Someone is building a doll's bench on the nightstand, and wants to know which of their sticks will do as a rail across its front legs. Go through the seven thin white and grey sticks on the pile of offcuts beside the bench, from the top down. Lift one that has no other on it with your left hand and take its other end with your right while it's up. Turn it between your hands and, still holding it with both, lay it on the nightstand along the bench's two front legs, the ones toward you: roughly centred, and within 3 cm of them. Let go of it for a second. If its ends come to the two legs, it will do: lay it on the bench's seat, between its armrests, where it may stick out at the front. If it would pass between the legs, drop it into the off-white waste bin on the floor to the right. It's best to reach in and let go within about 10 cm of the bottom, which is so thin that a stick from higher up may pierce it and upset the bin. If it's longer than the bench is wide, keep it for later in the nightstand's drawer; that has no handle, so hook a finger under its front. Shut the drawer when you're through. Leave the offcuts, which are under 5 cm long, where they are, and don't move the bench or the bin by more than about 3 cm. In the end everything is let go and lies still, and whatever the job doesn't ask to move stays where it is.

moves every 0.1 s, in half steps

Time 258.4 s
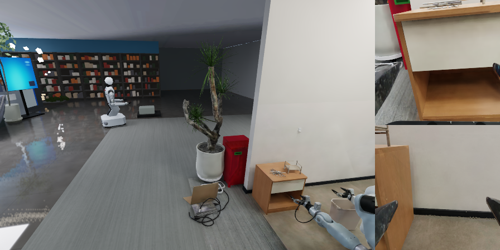C518 R864786626480504598598493521102e897778464 L750786604481507598598507519102e782779441

L498510510501498516500
L495520521501496531500
L498528528503494535500e442510524
L498528528503494535500e427508525
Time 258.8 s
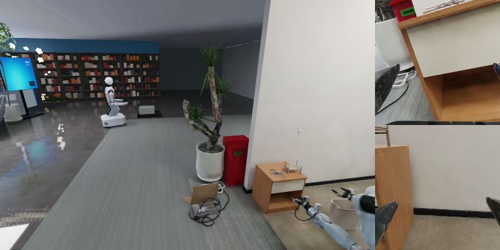C518 R864786626480504598598493521102e897778464 L748789607475500597593527524102e776781444

L506530528500498537500
L504530528501496535500
L498530528503494535500e450508540
L498530528503496535500e439506544
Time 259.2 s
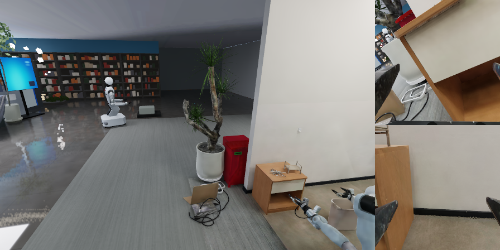C518 R864786626480504598598493521102e897778464 L748793612472491596582550529102e768783451

L502530529500498539500
L502530529500496537500
L498530528503494535500
L496532528503494535500e468506554
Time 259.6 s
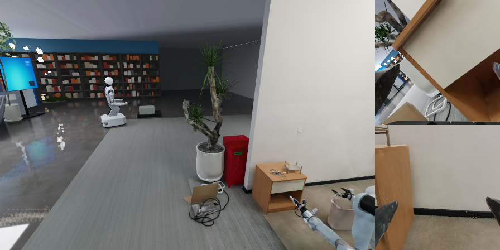C518 R864786626480504598598493521102e897778464 L748798618472481594564570533102e763784460

L498532528501494535500e463502555
L500530529500496539500
L500528529502496537500
L494532527500494537500
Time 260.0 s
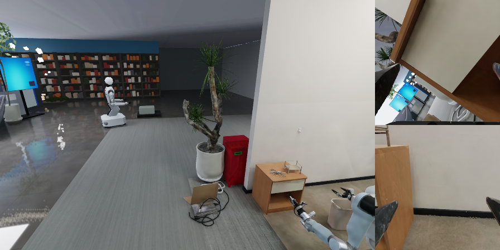C518 R864786626480504598598493521102e897778464 L747802622475473593544582536102e758785470

L496532530500494537500
L496530528502494537500
L494530529502494537500e487496571
L493530531501494535500e486492575
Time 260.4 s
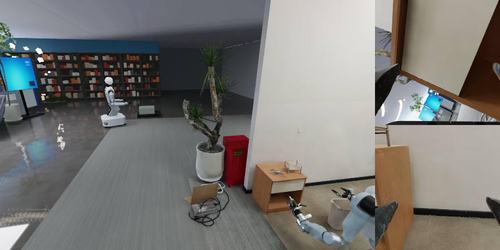C518 R864786626480504598598493521102e897778464 L746808628479464591516590540102e757785485

L495522544500494537500
L492516554500494537500
L491498561501496525500
L487488561499498512500
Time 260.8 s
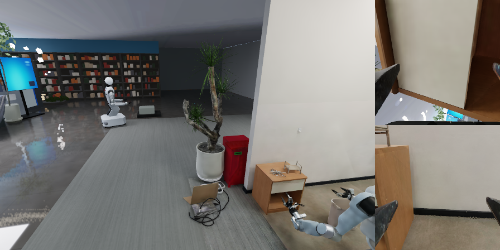C518 R864786626480504598598493521102e897778464 L745810639484459590495591540102e757782500

L493488540
L497486532
L498490530
L497482532
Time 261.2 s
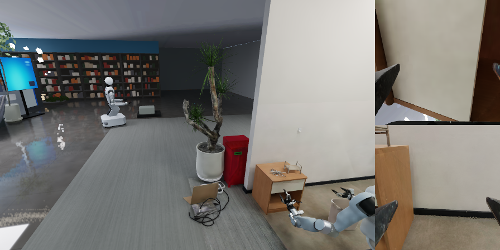C518 R864786626480504598598493521102e897778464 L743807645484459590494591540102e757781506

L500490518e489490520
L501494515e488490516
L503494515
L498490518
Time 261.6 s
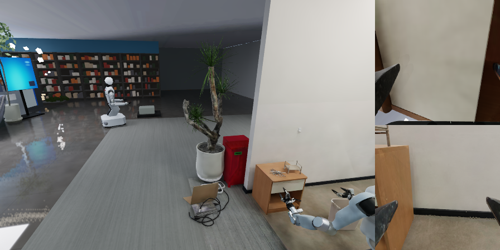C518 R864786626480504598598493521102e897778464 L743805648485459590494591541102e756779509

L497492516
L500496510
L500496510
L499496514
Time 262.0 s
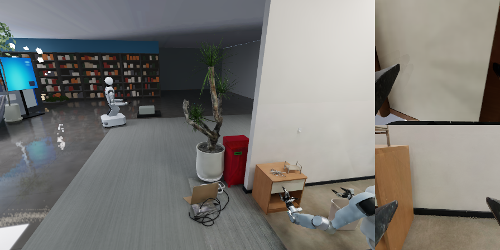C518 R864786626480504598598493521102e897778464 L743804651485459590494591540102e756778511

L499494514
L500498508
hold
hold
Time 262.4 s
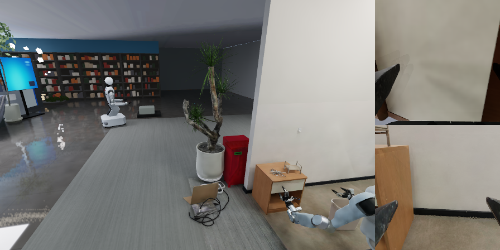C518 R864786626480504598598493521102e897778464 L742804652485459590494591540102e756778513

hold
hold
L500492500
L500488500
L498490498
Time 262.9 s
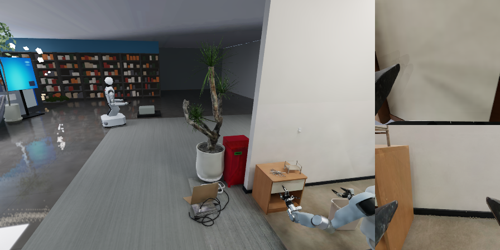C518 R864786626480504598598493521102e897778464 L743802652485459590494591541102e756778512

L498492498
L497490497
L497490495
L500500500
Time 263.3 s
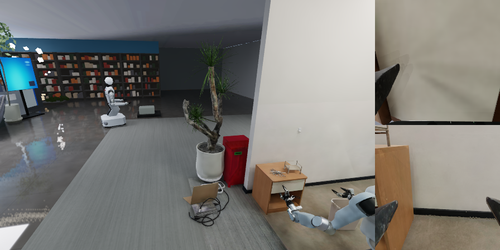C518 R864786626480504598598493521102e897778464 L743801652485460590494592540102e754778510

L500500500500500500500
hold
hold
L499500496
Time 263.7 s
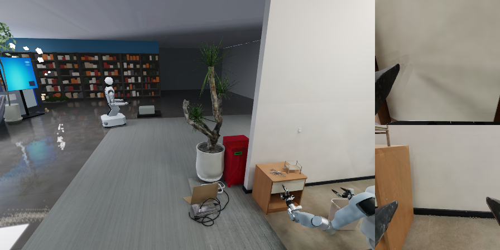C518 R864786626480504598598493521102e897778464 L743801653485460590495592539102e754779509

L501500476
L506500454
L510500437
L511500429
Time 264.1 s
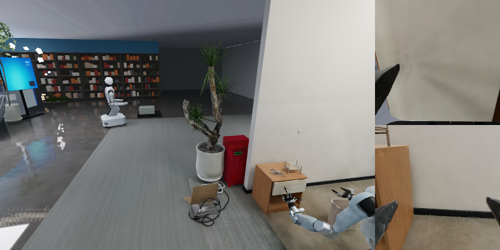C518 R864786626480504598598493521102e897778464 L744801643485460590494592539102e751781500

L514498427
L513498429
L514498427
L513498433
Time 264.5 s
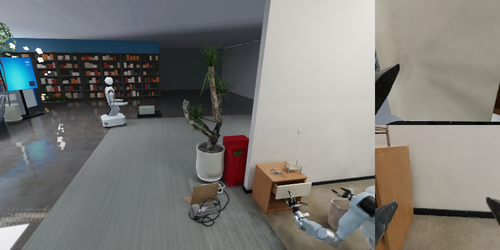C518 R864786626480504598598493521102e897778464 L747802629485460591494592539102e748782485

L512498435
L511496441
L509496449
L509496459
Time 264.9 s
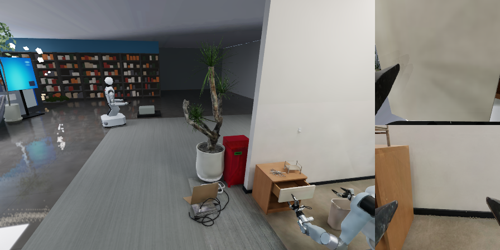C518 R864786626480504598598493521102e897778464 L749802618485460591494592539102e746781475

L507496467
L506496473
L505496479
L503496484
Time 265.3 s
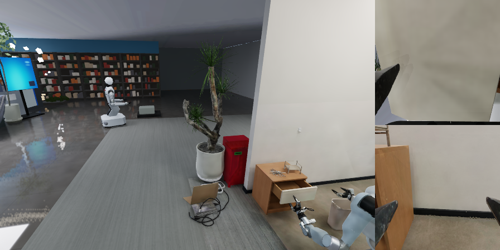C518 R864786626480504598598493521102e897778464 L749802614485461591494592539102e746781471

L503496484
L503496484
L504496482
L503496484
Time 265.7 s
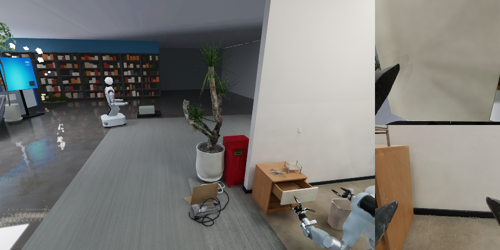C518 R864786626480504598598493521102e897778464 L750802611485461591494592539102e746780469

L504496491
L503496497
L502496498
L502496498
L502496498
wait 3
L500516500
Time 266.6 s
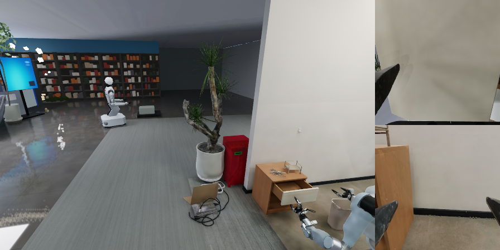C518 R864786626480504598598493521102e897778464 L750802610485460590494592540102e746780468

L500534500
L500542498
L499540496
L504526462
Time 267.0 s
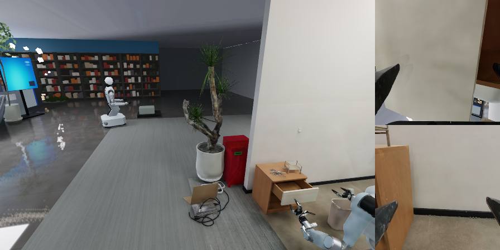C518 R864786626480504598598493521102e897778464 L751806608485459590494591541102e747781468

L511518431
L513488413492502500495
L510454414486504499495
L502416451476508499480
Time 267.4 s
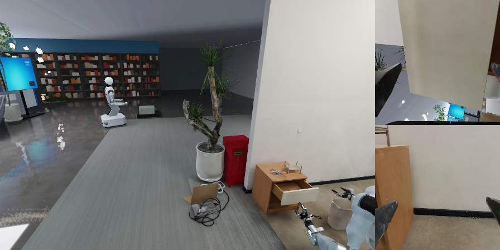C518 R864786626480504598598493521102e897778464 L753802593487467593494594533096e740773453

L501402486466512497483
L500382500468514497472
L504386499468516497481e404384461
L503394505466516497474e413380477
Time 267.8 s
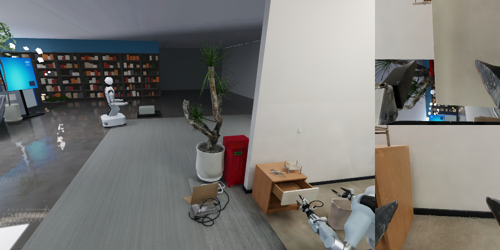C518 R864786626480504598598493521102e897778464 L751782592496492600498600507065e718750443

L495396511466514499482
L490406537467514501478
L483422558465514501485
L471446586469512501486e461460559
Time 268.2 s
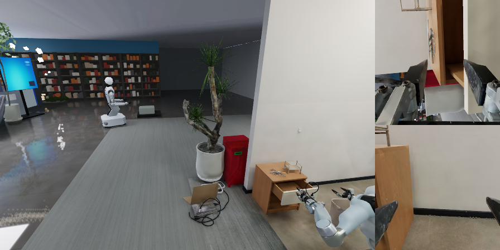C518 R864786626480504598598493521102e897778464 L749768601507520598499598480041e703729450

L462458606475512503492e483516568
L447474613475508501491
L444476617477506501493
L446480617478506499491
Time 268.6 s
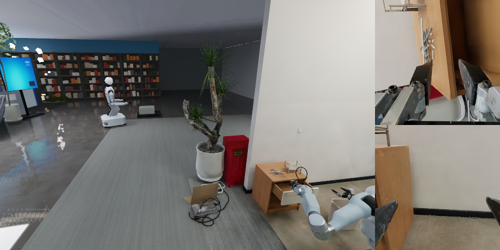C518 R864786626480504598598493521102e897778464 L743764622515539591495592461030e701736468

L445482619476506499494
L443482619476506499491
L445482619476506499494
L446486617474506498491
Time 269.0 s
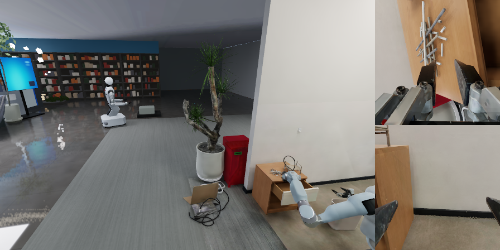C518 R864786626480504598598493521102e897778464 L735762644521555581492583445020e706742497

L446488615472506498494
L451502604472506498495
L459514593472506498500
L466526572473504500500
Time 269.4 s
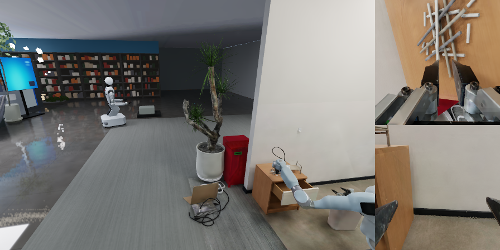C518 R864786626480504598598493521102e897778464 L729763664527569567487572432015e715734527

L471524559476502499500
L475524540482502498500
L479518530486500499500
L481514512490498500500
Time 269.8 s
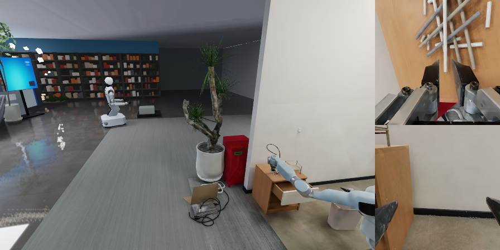C518 R864786626480504598598493521102e897778464 L726766672529576559485564425015e724724542

L491506502
L491506494
L495506495
L497506495
L497506495
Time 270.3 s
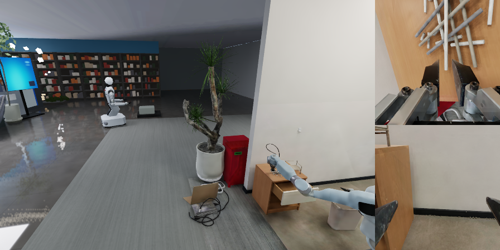C518 R864786626480504598598493521102e897778464 L726766673529576558485563424015e725723543

L497504497
L497504497
hold
hold
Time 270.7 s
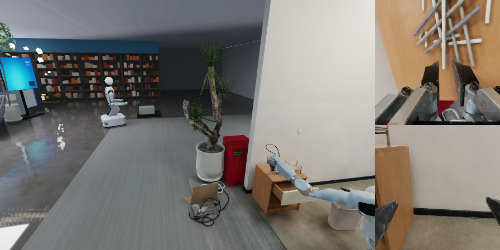C518 R864786626480504598598493521102e898778464 L725766672529576558486563424015e725723543

hold
hold
R474472498500486490488 L501514513
R450444495500474480488 L503528523
R446424496503470478482e605490545 L505528524
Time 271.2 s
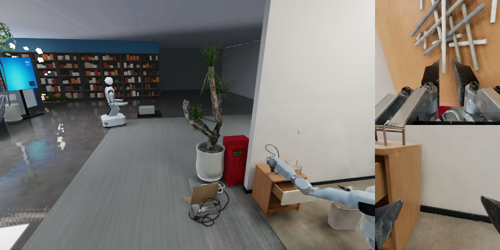C518 R858780625469508595594485532090e904778467 L726770675529576558486563424015e727722546

R446428496502472480488e608488556 L500520518
R444434494502472480483 L497508512
R442434494502472482488 L499502506
R445436498502474482484 L499498504502500500485
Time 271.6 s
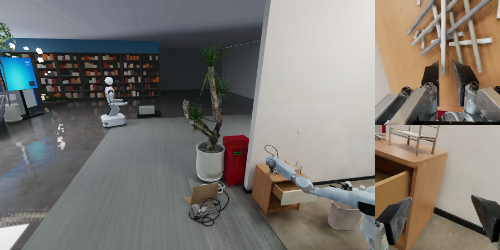C518 R848769624452514587582472550070e921776479 L726772677529577558486563423011e730720548

R445436500504474482489 L502498502502500500485
R442442502504472480485 L502500500500500500493
R441446506502472480490
R436450511502474482486 L500478500
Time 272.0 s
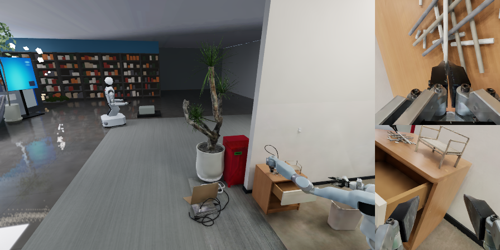C518 R836759625439522576566462564053e929775498 L726772677529577557486563423003e729720547

R434452512502474482491 L500456500
R431462516502472480488 L501454496504496501498
R430464522502474480492 L499470487504492501498
R429474525502474480490 L503492476502494500498e460528459
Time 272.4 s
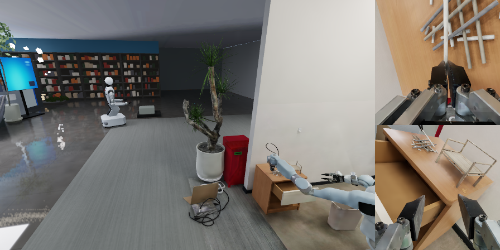C518 R822752627428531563546454576040e931770523 L725765675526576559489563423003e726722544

R426476529502474480494 L507494475502494498498e462526457
R427484533500476480493 L501494476503492503498
R425486535502476482495 L506496475504492501498
R427490535502476482494 L507494475504494501498
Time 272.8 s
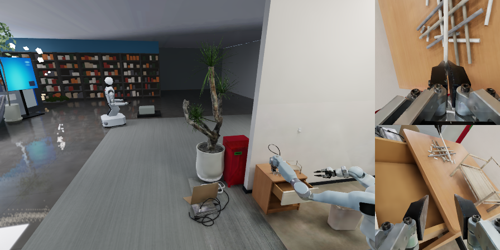C518 R806749633423541549525448582032e926762547 L724764670522575562494565424003e719727536

R431492534499478484500e460448598 L506492475502494500498
R435492533499480484495 L508492473502490498498
R436494531501480484500 L511492470504488499498
R440494530501482486495 L515494467504490501498
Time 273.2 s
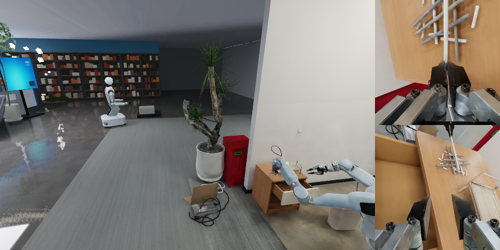C518 R793748638421550537506447584026e916753564 L725763664516574565501566425003e715731528

R445496529501484486500 L519492467504490501498
R449498528501484488500 L519490467504488501498
R449500526499484487500 L516492465506488501498
R453506529499488487500 L526494465506488501498
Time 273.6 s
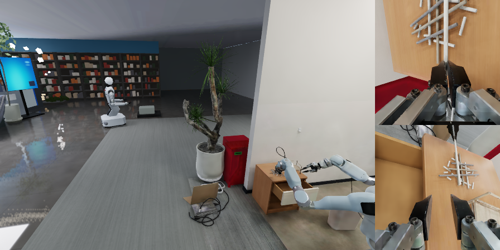C518 R782748643422557527491447584024e906744574 L727762657509572568508568427003e711735521

R453506527501488488500 L533496462504486501498
R456514523500488490495 L541494464506486501498
R460518526500488490495 L539494463506484501498
R464526523500490490500 L545498463504484499498
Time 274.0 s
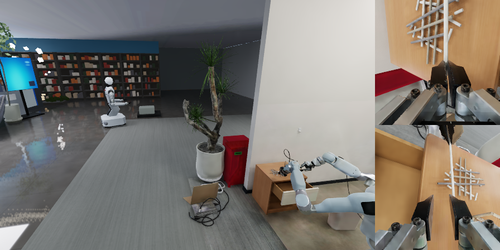C518 R773750647424562520479448583019e896738580 L733761650500570571517570431003e710739515

R466528523500492492500 L547498461506484499498
R474526517499492494500 L540500468504488501498
R481522514499494494500 L534500475502492500498
R492512510 L519498486e509518498
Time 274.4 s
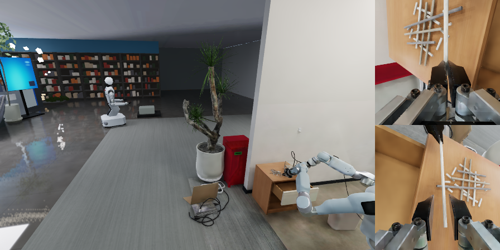C518 R768755650426565516473449581019e889734582 L739761645493568573523572434003e710741513

R497504503 L511502494e508516500
L504502499
hold
hold
R498518510
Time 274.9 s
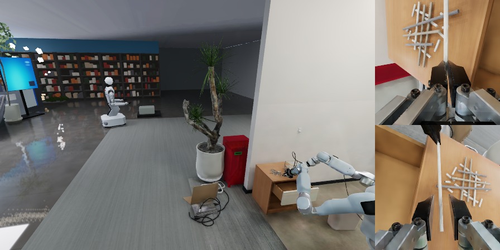C518 R767755650426566516472449581019e888734583 L740761644493569572524572434003e711743513

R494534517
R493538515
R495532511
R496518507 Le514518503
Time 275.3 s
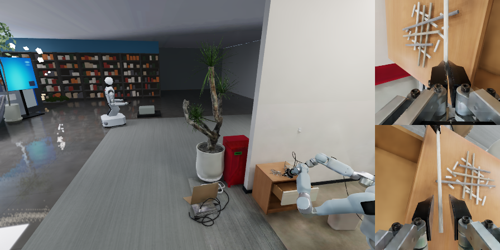C518 R766761653426566516472449581019e886735582 L740761644493568573523572434003e711743513

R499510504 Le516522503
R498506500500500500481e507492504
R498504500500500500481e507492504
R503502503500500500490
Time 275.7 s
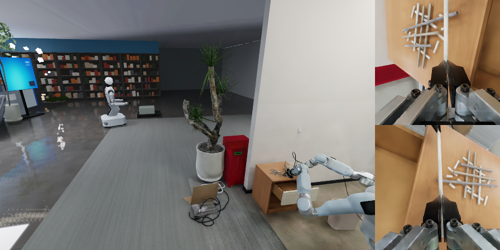C518 R766762653426566516472449581003e886734583 L741762644494569572524572434003e713745513

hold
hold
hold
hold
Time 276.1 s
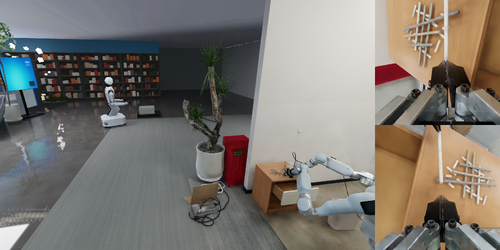C518 R766762653426565516472449581000e887734583 L740761645493568573524572435001e713745514

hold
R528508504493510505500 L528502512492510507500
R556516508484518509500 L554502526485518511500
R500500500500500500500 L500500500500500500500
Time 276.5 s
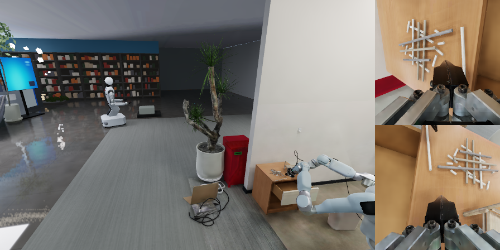C518 R772764655426565517479453585000e891737581 L746762646496571570517569430000e715743519

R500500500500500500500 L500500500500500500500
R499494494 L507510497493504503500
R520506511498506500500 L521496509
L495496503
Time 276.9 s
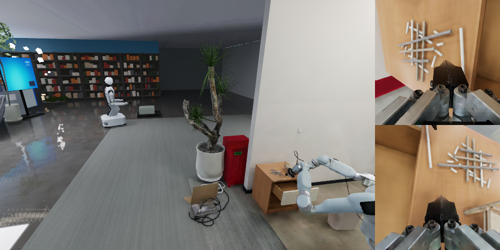C518 R772764654426565517479453586000e891737581 L747763646496573569516568429000e715743519

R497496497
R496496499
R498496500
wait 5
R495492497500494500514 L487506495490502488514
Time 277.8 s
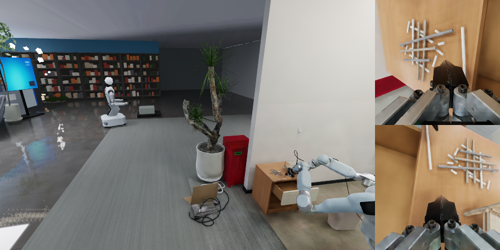C518 R772764654426565517479453586001e891737581 L747763646498574567517567427001e715743519

R492484492498486498507 L471510492481504475506
R491482494498486498507 L451504498478500471505
R493482496500488498500 L449504497476500470500
R495488495498488498505 L456506496476502470500e486452519
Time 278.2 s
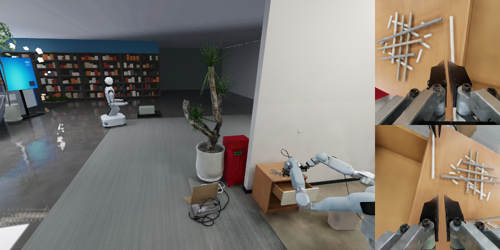C518 R770760652425566509469453583008e888732583 L741765644517583554526549416005e714739522

R493488494498488498500 L456506496476502470500e483444521
R495490497498490498505 L446510496475500474506
R495490497500492498500e495468511 L454510496477500473506
R498494500e504470509 L474508498485500482500
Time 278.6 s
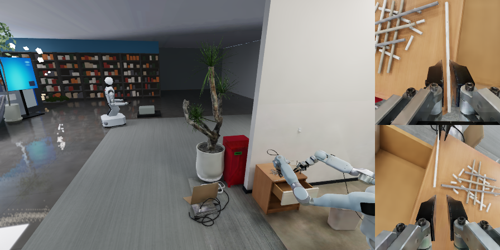C518 R768757651425566504464454581013e885728585 L734766642534585540530530410009e714731527

R503500503501496496500 L475504501487498485500e494458517
R502500500498494498500 L484502499487502483500e490440518
R498496498 L466508497486498489500
L474508498493498496500
